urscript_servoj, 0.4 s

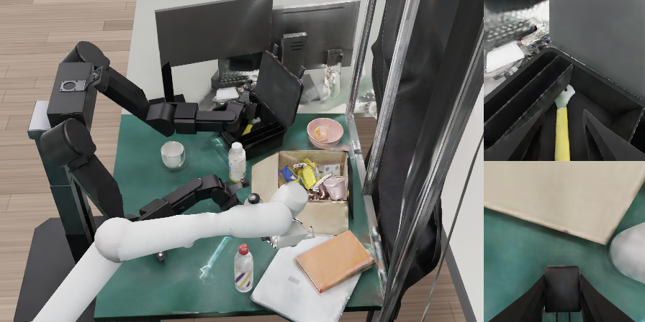R joints -33 20 47 -80 -37 -24 59, 529 -118 44, 51 15 -85, 26 -97 -2, 34. L joints 46 5 -7 47 -12 75 -52, 593 307 148, 31 73 -61, 92 -39 0, 42. Camera 484 -1545 1769, 3 69 -72, 100 -4 0
servoj([-0.5679, 0.3446, 0.8231, -1.3949, -0.6377, -0.4180, 1.0276]) # right
rq_move(167) # right
servoj([0.8096, 0.0891, -0.1284, 0.8230, -0.2031, 1.3052, -0.9030]) # left
rq_move(149) # left

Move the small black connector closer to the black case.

servoj([-0.4441, 0.3979, 0.8481, -1.6162, -0.5515, -0.5389, 1.0813]) # right
rq_move(199) # right
servoj([0.8116, 0.0890, -0.1276, 0.8221, -0.2090, 1.3032, -0.9060]) # left
rq_move(143) # left
